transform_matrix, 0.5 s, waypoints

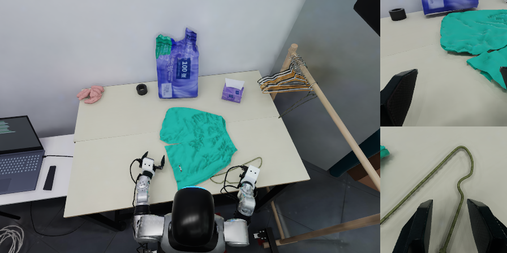R 292 -261 45, 75 -31 -59, -39 -92 -1, 34. L 358 210 52, 97 -18 -16, -18 -98 -4, 82. Camera -93 5 1058, 53 3 -85, 6 -100 0
right matrix: 0.543 -0.388 0.745 0.292 -0.240 -0.922 -0.305 -0.261 0.805 -0.013 -0.593 0.045; gripper: 0.034
left matrix: 0.147 -0.184 0.972 0.358 -0.063 -0.982 -0.176 0.210 0.987 -0.035 -0.156 0.052; gripper: 0.082

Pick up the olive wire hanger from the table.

right matrix: 0.575 -0.427 0.698 0.285 -0.273 -0.904 -0.329 -0.262 0.771 -0.002 -0.636 0.039
